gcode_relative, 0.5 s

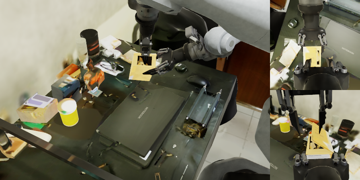R 512 -43 117, 82 27 -51, 40 -90 16, 64. L 497 -11 192, 8 -16 -98, -42 89 -17, 49. Camera 159 675 771, 35 -63 -70, -87 -49 0

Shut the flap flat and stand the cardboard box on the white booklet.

T1 G91 G1 X0.0 Y0.0 Z0.0 A0.0 B0.0 C0.0 S23.5
T2 G91 G1 X-4.6 Y9.2 Z-27.1 A0.0 B0.0 C0.0 S48.3
